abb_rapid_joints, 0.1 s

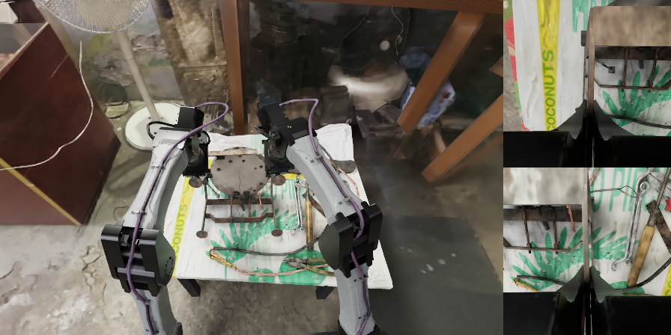R joints 22 122 130 -73 8 21, 435 -60 208, 43 3 -90, 1 -100 -4, 4. L joints -9 112 114 -64 -5 -8, 438 167 207, 46 1 -89, 0 -100 0, 4. Camera -50 15 854, 62 -1 -78, -3 -100 -2
T_ROB_R: MoveAbsJ [22.3,122.2,129.5,-72.7,7.5,21.0], vmax, fine, tool0;
T_ROB_R: g_MoveTo 3.7;
T_ROB_L: MoveAbsJ [-9.2,112.3,113.7,-64.4,-4.6,-8.4], vmax, fine, tool0;
T_ROB_L: g_MoveTo 3.6;

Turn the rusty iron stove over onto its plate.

T_ROB_R: MoveAbsJ [23.0,123.5,132.3,-73.0,10.5,19.8], vmax, fine, tool0;
T_ROB_R: g_MoveTo 0.5;
T_ROB_L: MoveAbsJ [-9.5,114.1,116.7,-65.3,-4.7,-8.2], vmax, fine, tool0;
T_ROB_L: g_MoveTo 0.0;
